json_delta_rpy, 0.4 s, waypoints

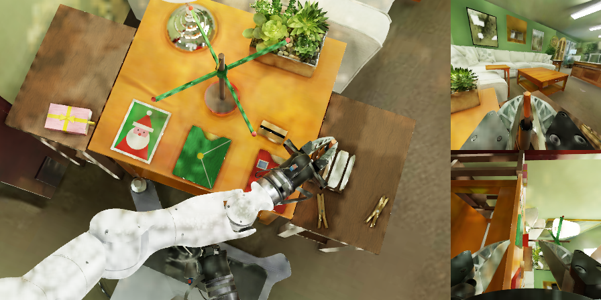R 296 29 35, 78 62 -7, 5 4 100, 65. L 587 -193 151, 87 -49 -11, -48 -87 8, 12. Camera 224 -60 1336, 20 9 -98, 39 -92 0

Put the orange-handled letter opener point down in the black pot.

{"right": {"position": {"x": 0.0, "y": 0.1, "z": 0.0}, "grip": 0.58}, "left": {"position": {"x": -0.1, "y": 4.5, "z": -15.7}, "rotation": {"roll": -1.4, "pitch": 0.6, "yaw": 0.5}, "grip": 0.00}}
